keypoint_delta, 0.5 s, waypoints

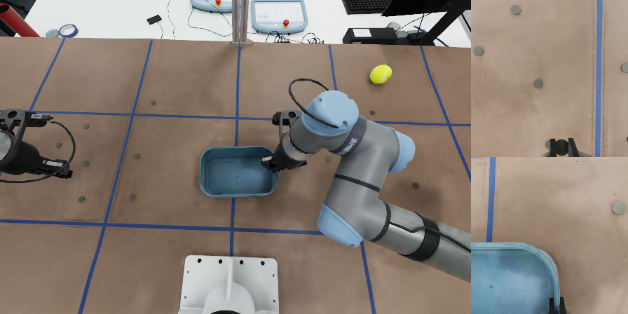R 125 582 183, -10 100 -1, 99 10 4, 8. L -484 535 154, 0 100 0, 100 0 -3, 18. Camera 647, 0 93 36, 100 0 0

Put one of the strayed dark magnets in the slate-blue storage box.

R500500500507501500493499500 L688376518482501502517501500
